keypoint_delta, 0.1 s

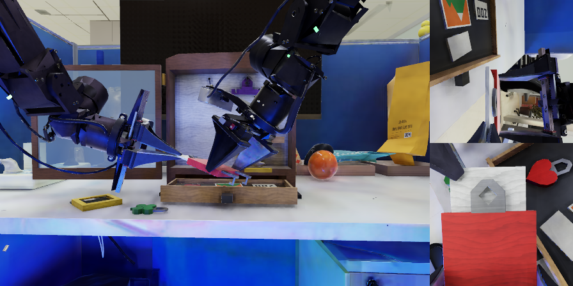R 15 52 427, -58 78 24, 53 14 83, 65. L -65 34 450, 95 30 12, 30 -95 -4, 2. Camera 124, 0 3 100, 100 0 0

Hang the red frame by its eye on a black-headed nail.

R500500500522506534478495466 L506502496499504500501496500
